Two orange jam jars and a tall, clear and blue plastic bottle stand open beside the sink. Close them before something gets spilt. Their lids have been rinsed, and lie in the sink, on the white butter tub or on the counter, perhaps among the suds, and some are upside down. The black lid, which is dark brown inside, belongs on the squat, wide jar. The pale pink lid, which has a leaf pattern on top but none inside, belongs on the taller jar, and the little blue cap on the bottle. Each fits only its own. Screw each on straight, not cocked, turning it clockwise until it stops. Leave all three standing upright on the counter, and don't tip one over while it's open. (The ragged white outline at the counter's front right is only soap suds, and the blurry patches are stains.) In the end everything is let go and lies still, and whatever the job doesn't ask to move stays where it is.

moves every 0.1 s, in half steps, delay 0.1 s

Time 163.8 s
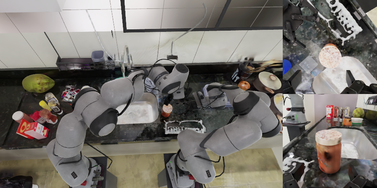C558 R565771380405528489489499599088e622655315 L549740379499600502437502422088e451643314

R526486509e517510483 L490494491494488498500
R526486509 L490494493496490500500
R526488509 L492494494498492500500
R523488511 L494496494
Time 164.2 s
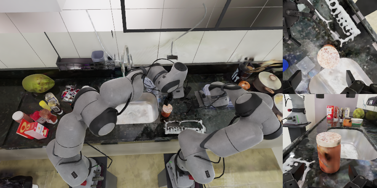C558 R568768380405529489488499599088e623655313 L548740379500600499441500419088e451643314

R519492511 L498498494
R515496511
R514500509e512512495
R512500507e512512495
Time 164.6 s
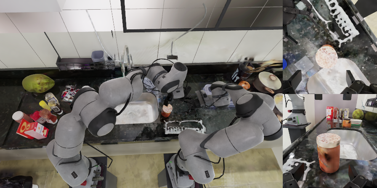C558 R569767381405529489488499599088e623655312 L547739378500600499442499418088e450642314

R510500507 L502502504
R506502506 L502502504
R502504504 L502502504
R498502502 L502502504
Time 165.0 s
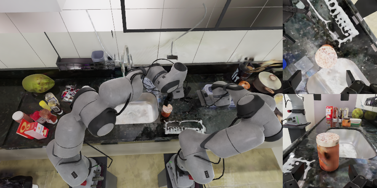C558 R571767381405529490489500599088e624655312 L547739378500600499442499418088e450642314

L502502504
L502502504
L502502502
L504502502
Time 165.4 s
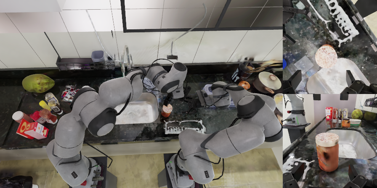C558 R570767382405528490489500599088e625656312 L547739378500600499442499418088e450642314

L504502502
L504502502
hold
hold
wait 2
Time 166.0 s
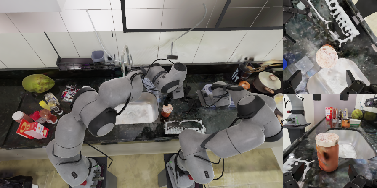C558 R571767382405528490489500599088e625656312 L547739378500600499442499418088e450642314

hold
hold
hold
hold
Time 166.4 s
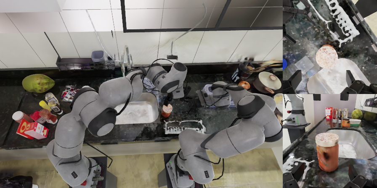C558 R571767382405528490489500599088e625656312 L547739378500600499442499418088e450642314

hold
hold
